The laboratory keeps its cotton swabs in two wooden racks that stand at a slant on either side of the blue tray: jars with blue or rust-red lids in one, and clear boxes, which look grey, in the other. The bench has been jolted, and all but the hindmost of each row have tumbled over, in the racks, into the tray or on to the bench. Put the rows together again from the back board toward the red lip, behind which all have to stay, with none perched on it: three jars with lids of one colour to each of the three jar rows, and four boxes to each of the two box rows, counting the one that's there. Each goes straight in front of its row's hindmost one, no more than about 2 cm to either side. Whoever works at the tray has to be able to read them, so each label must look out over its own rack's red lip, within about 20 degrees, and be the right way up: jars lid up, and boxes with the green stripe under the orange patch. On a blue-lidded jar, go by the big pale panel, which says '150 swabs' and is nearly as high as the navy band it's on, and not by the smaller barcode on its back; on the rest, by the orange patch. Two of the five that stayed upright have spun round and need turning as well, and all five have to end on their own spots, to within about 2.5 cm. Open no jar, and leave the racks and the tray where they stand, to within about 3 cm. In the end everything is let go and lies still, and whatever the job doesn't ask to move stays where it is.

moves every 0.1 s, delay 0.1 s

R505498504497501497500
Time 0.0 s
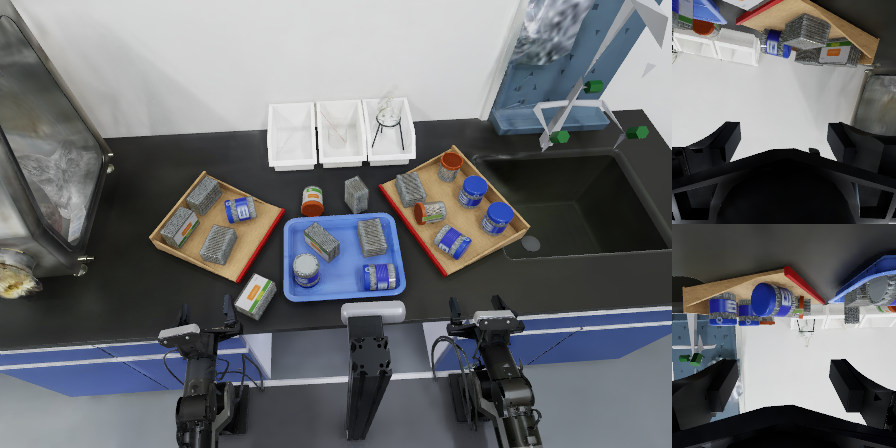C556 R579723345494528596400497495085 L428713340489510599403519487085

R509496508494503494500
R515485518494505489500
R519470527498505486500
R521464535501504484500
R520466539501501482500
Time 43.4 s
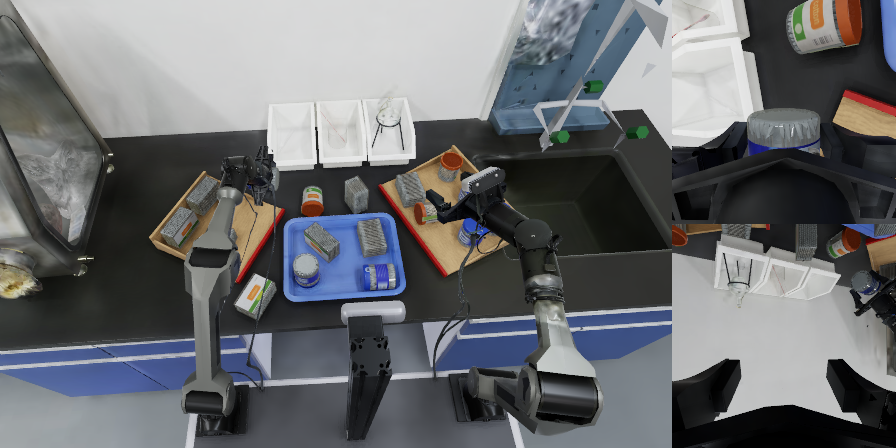C556 R560674390453532582413500450080 L456728442519581556486559420067

L538475516518517503490
L527480512514512503490
L527480511514512503490
L530477512516512503490
L523480510514510503490
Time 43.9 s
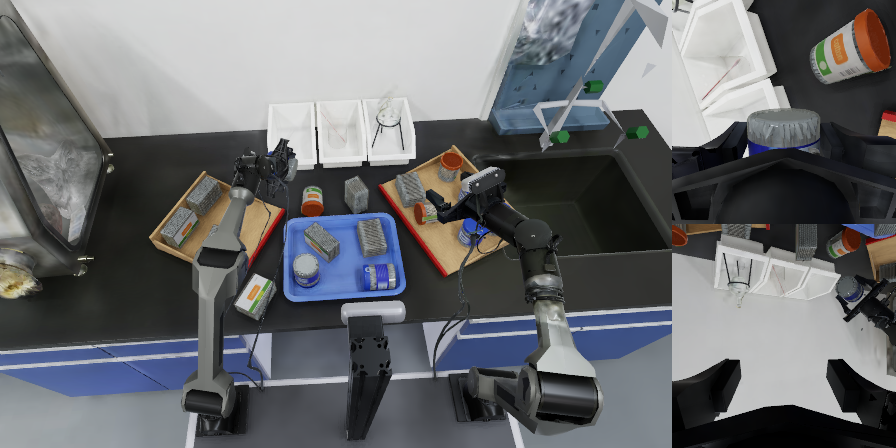C556 R560674390453532582413500450080 L469723447527571565468570436067

L527477509516511503490
L531474509518512503490
L537472509521514504490
L541471508522514505490
L542471507523514506490
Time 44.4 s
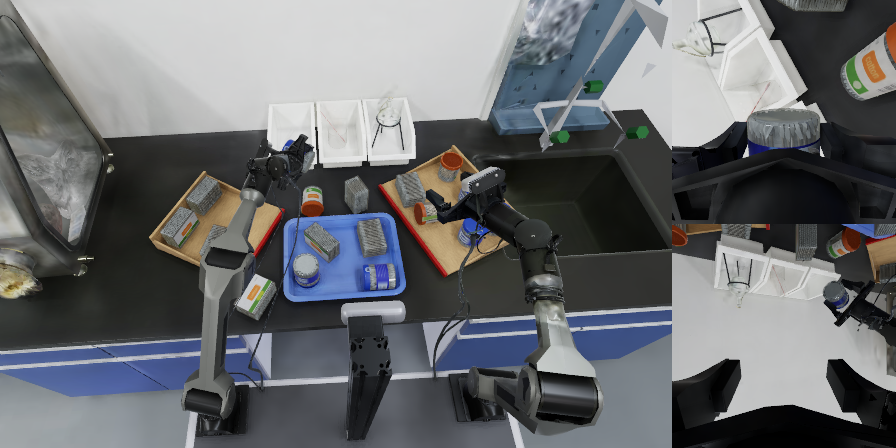C556 R560674390453532582413500450080 L480718450535561571455577455067

L541469506524513506490
L540468504525512506490
L539467503525511506490
L538467501526509507490
L537469500526508507490
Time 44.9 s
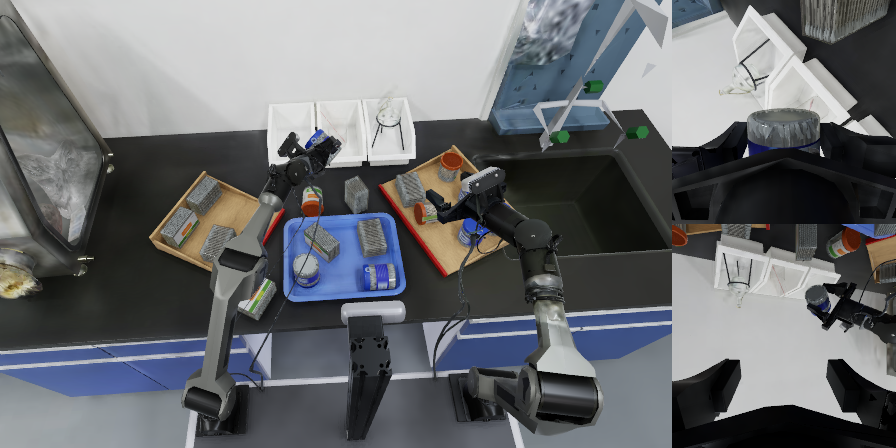C556 R560674390453532582413500450080 L500713451546545577439579490067

L536469498526507508490
L535470497526506508490
L533472496526504509490
L531472495526503509490
L529472494526501510490
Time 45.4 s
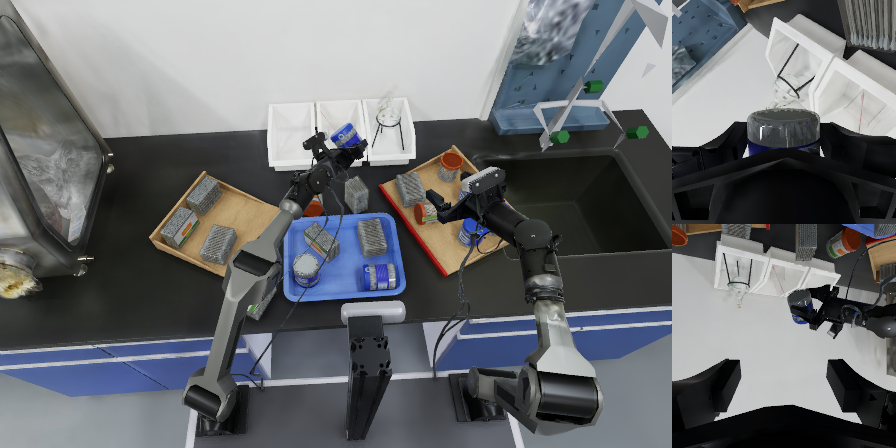C556 R560674390453532582413500450080 L517707450551528581429568521067

L527472492526500510490
L525472491526498511490
L524472490527497512490
R497492508498499503500 L521473489527496513490
R494484516495499507500 L520474488526494515490
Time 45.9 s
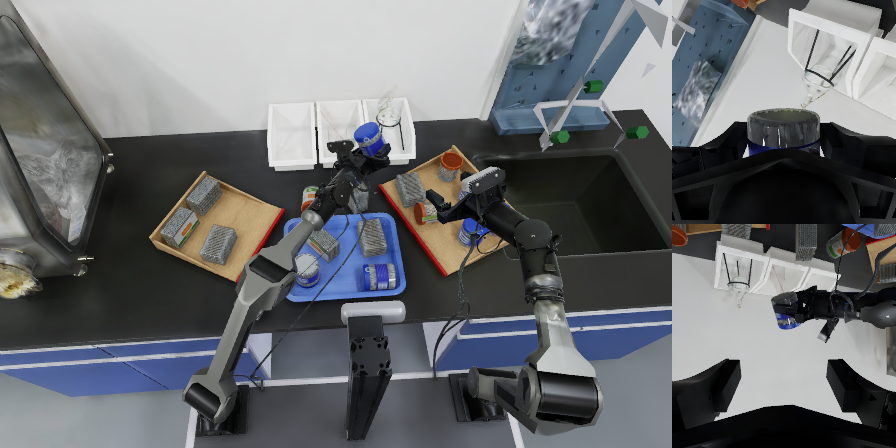C556 R560674391452532582414500450080 L529704447550514585422549538067

R492485522490499510500 L517477487525492516490
R491490523486500512500 L516478486524491515490
R491502522482502512500 L513479485522490515490
R493509521480503511500 L512481484521489517490
R495514520480505510500 L510485483520489518490
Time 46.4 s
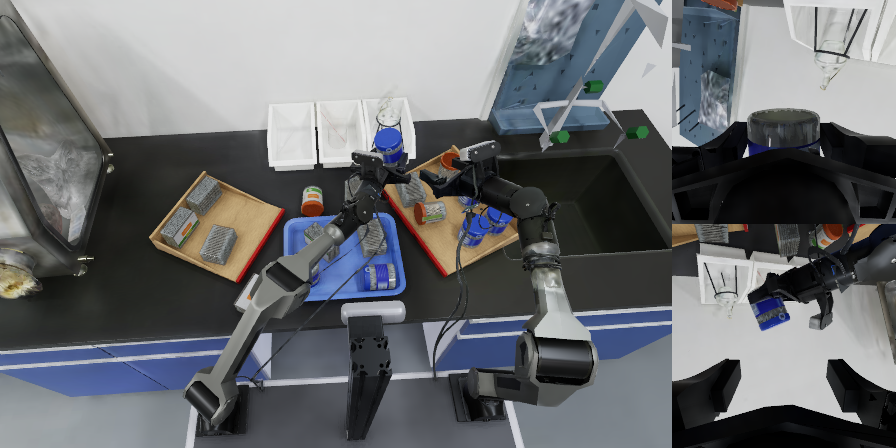C556 R555672401447542573415477452080 L539703441542501591410515541067

R497516519480506509500 L509488482518488519490
R498516518481508508500 L508491481517488520490
R499515518482509508500 L508496481515488522490
R500515517482511507500 L507500481513488522490
R501514517483512506500 L506502480512489523490
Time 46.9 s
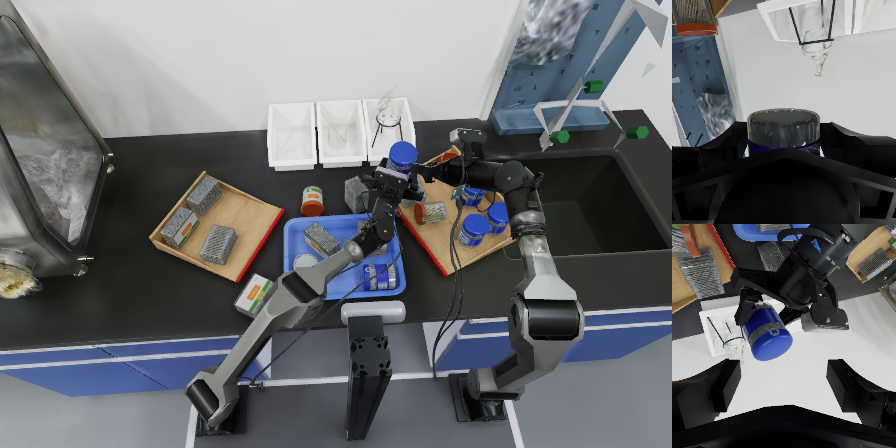C556 R553682409448559562415456471080 L544709433529498596406483528067

R503516515483513505500 L506503480511490522490
R504518513484513504500 L506504481510491522490
R504509507491509502500 L504498487508494516490
R504507503493508501500 L503494490508496513490
R504504501495506500500 L503489492508498510490
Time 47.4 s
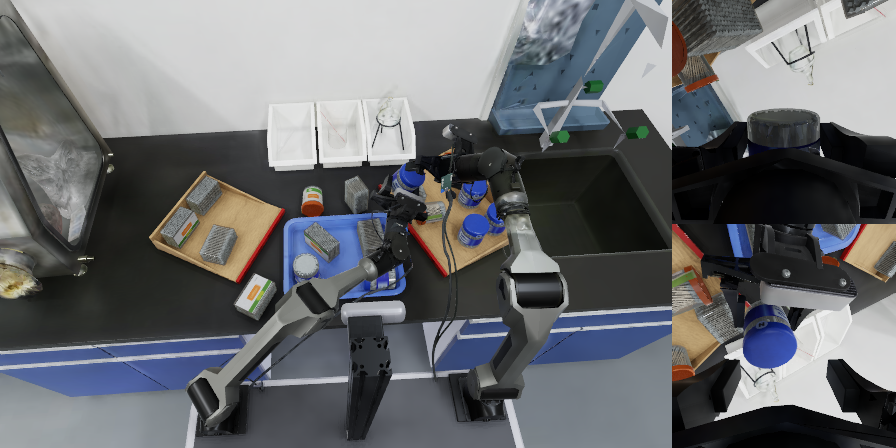C556 R553694414453572551415448495080 L546718426518501598411458517067

R504503501495507500500 L503486493508498509490
R504502500497506499500 L504486493507499508490
R504499499498505499500 L505483494507500506490
R504496499500504499500 L505480496507501504490
R504495499500503499500 L505478498507502503490
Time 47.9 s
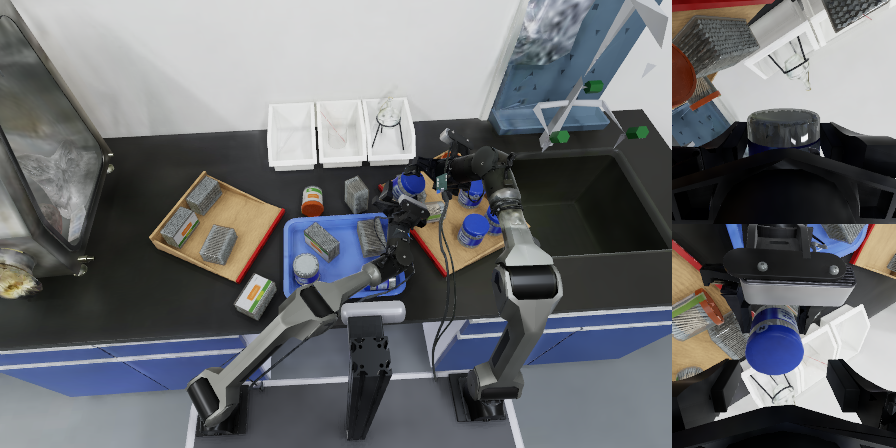C556 R553700415456577546415447507080 L545721425514502599414451513067

R504495499501503498500 L505477499508503502490
R504495498501503498500 L505477499508503502490
R504495498501503498500 L505477498507503502490
R504492498502502498500 L504479499507502501490
R504490498503501498500 L503482499505502501490
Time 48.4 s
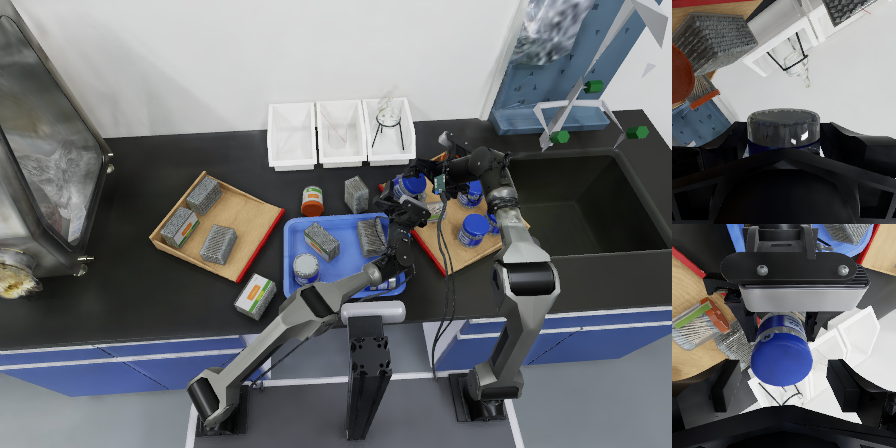C556 R553703415457579543415448512080 L546720425515500599415449513067

R504488498504501498500 L502485499504501500490
R504486498504501498500 L501491500
R504486498504501498500 L500496500
R504486498505501498500
R503487498504501499500
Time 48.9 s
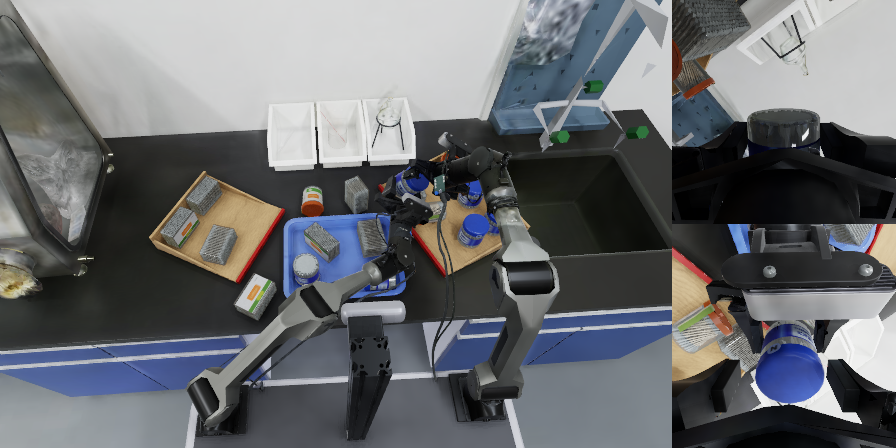C556 R554703415458580543415449513080 L547715424516496599415449512067

R502489499504500499500
R501494500
R501498501
hold
hold
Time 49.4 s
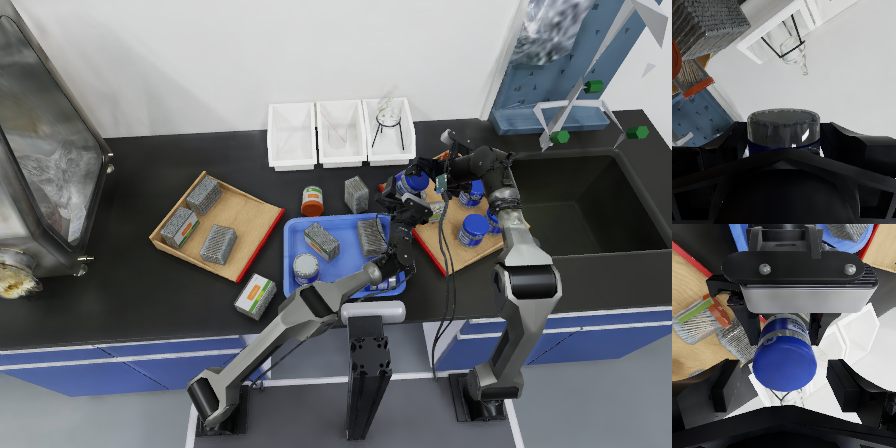C556 R554700414459579546415449511080 L547715424516496599415449512067

hold
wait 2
R497505505498501501500
R494508510
R491514513
R491517514
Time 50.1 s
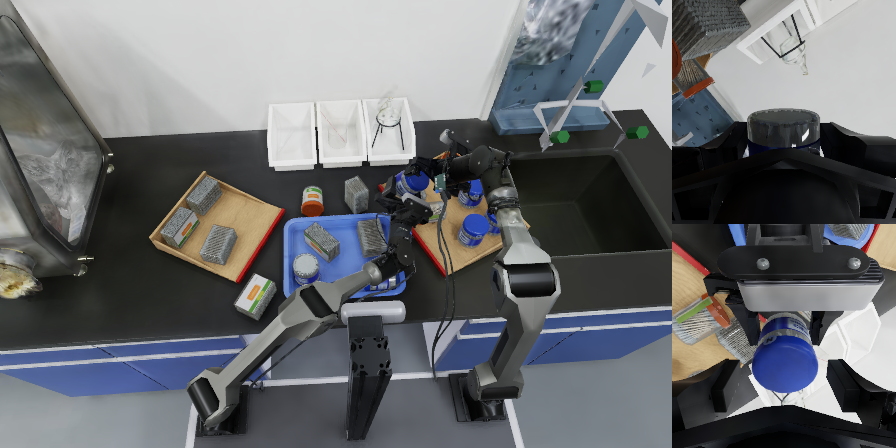C556 R553702416459579545415449512080 L547715424516496599415449512067

R493513511
R494511510
R495510509
R495510508
R495509507
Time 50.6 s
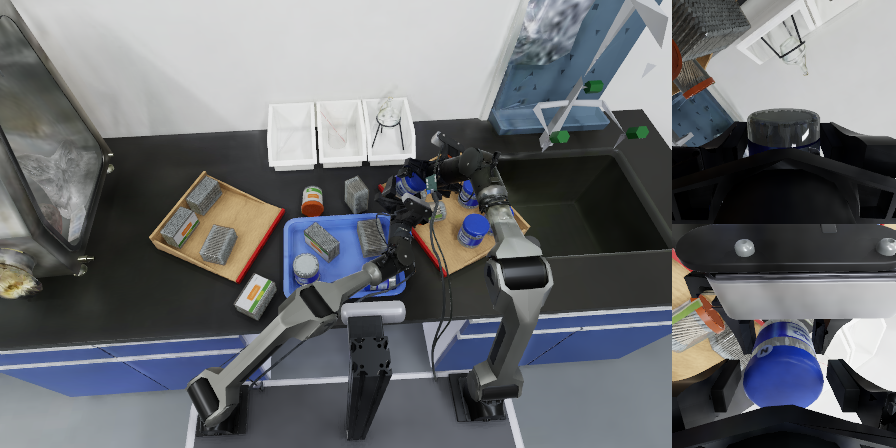C556 R550707419459579545415449512080 L547715424516496599415449512067

R496508507
R496508506
R497506505
R497504504
R496504504
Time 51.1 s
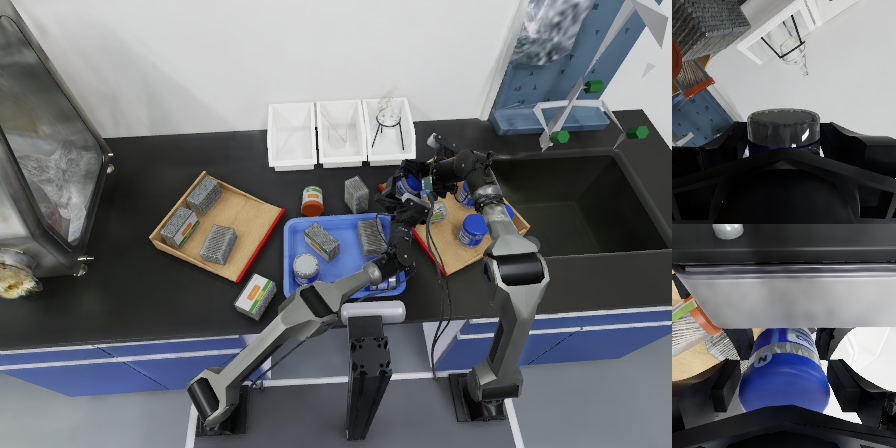C556 R549710421459579545415449513080 L547715424516496599415449512067

R497503504
R498502503
R499501502
R499500502
R498500502
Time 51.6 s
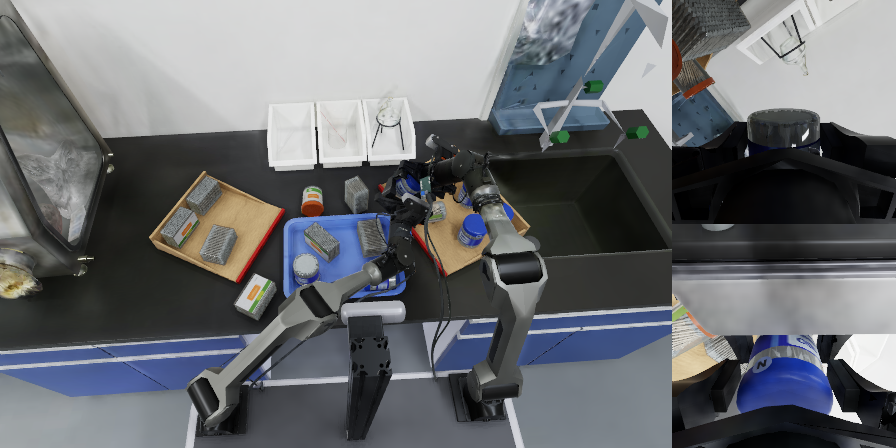C556 R549711422459579545415449513080 L547715424516496599415449512067

R498500502
R498500502499500500473
R499499501500500500473
R500498500500500500483
R501499500500500500483
R501499500500500500483
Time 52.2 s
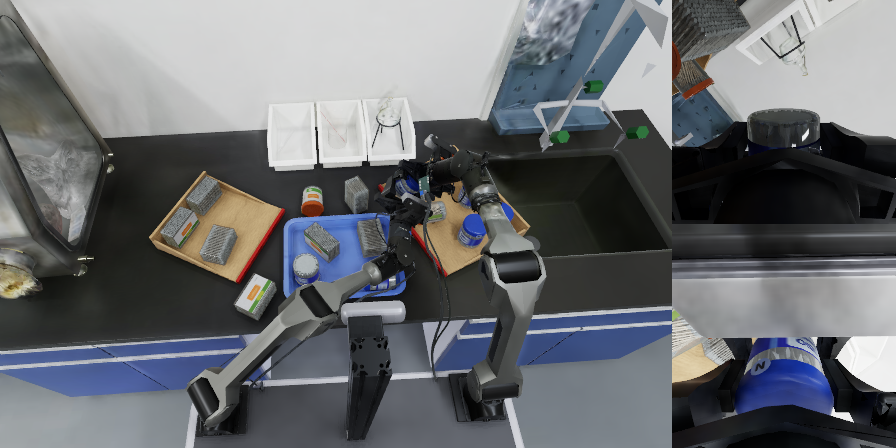C556 R548712422459580544415449513070 L546715425516496599415449511067

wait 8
L501501500500501500519
L501501500500501500519
L501501500500500500513
L501502500
L501502500
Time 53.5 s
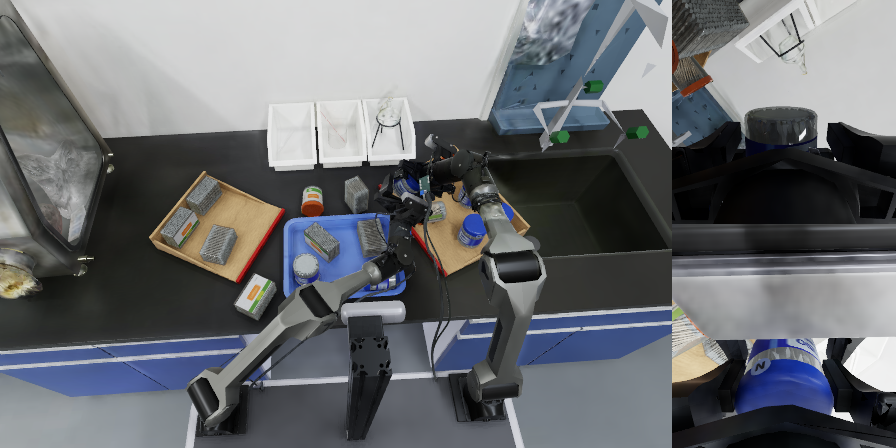C556 R548712422459580544415449513070 L546714425516495599415449511084

L501503500
L501503500
L501502500
L501503500
L500503500
L499503495
L498503490
L496503480
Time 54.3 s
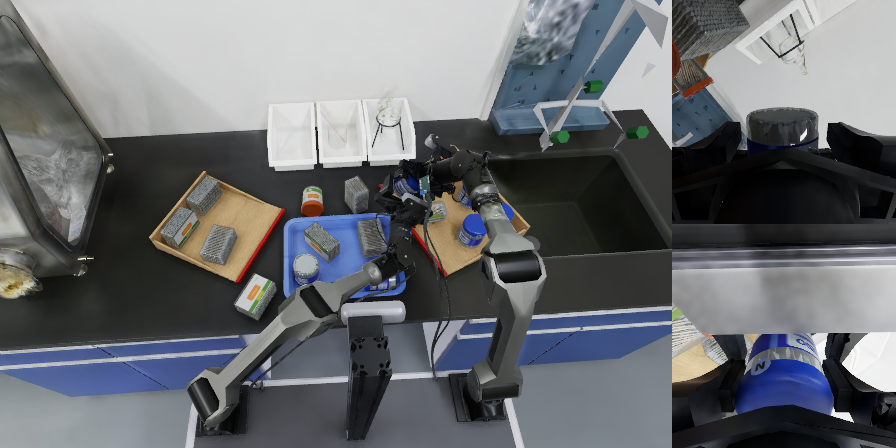C556 R548712422459580544415449513070 L546717423516496599415448511084

L495498472
L491495465500501498488
L488495461500501498488
L488496468500500498494
R504505495498502498490 L476498484498499500500
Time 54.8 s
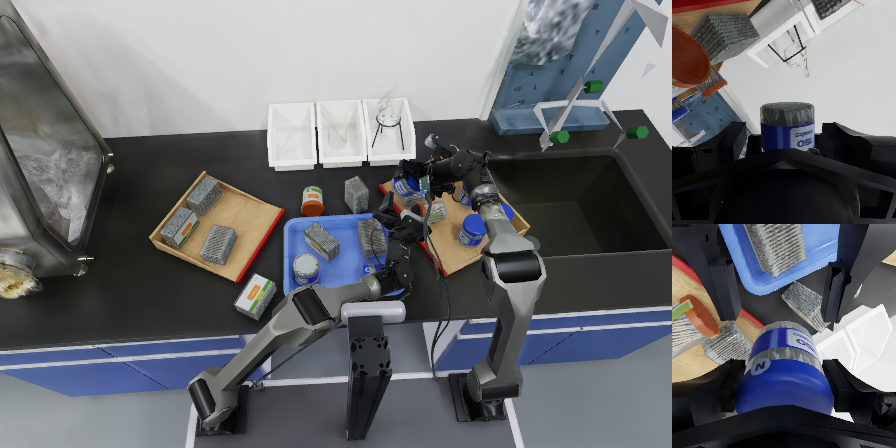C556 R548712422459580544415449513070 L544717411517498598416447514073

R508511490495503496490 L464500497495499503500
R509514488495503495490 L462501503494499503500
R511516485494503494490 L460502515493498502500
R512518482493504493490 L460505522492498502500
R514519481493504492490 L458508526491499503500
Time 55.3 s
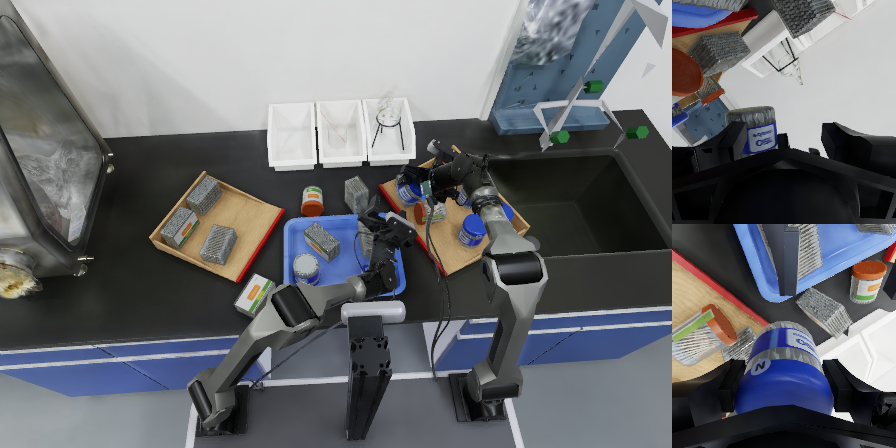C556 R552716419465584542413455519070 L534716408518506598418446518073

R510515485494503494490 L468509521493499502500
R512516483494503493490 L468510521492499501500
R515519480493504491490 L466511522491499501500
R519522476492505489490 L462512524490499501500
R515518482494503491490 L468510520492498501500
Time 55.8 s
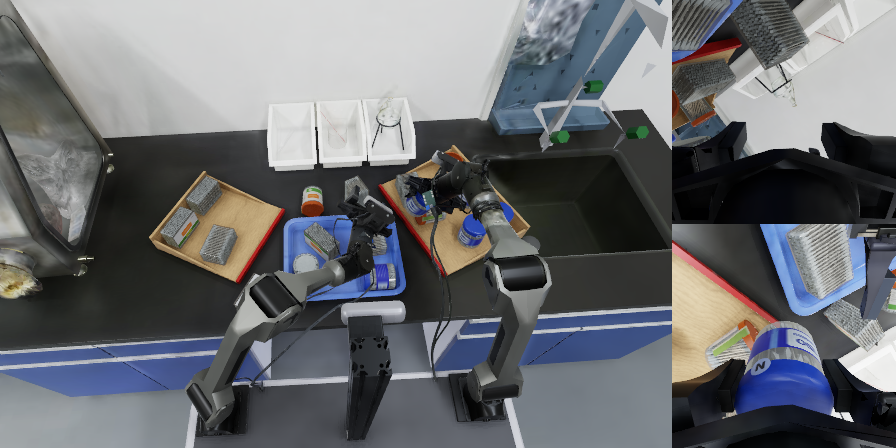C556 R559722412477591536410466528070 L520717417518518597419447525073

R516518481494503491490 L466511520492498500500
R519518479493503490490 L464513521491498500500
R523521476492505488490 L461515523490499500500
R518517482494503490490 L467513518492498500500
R518517481494503489490 L465513518492498499500
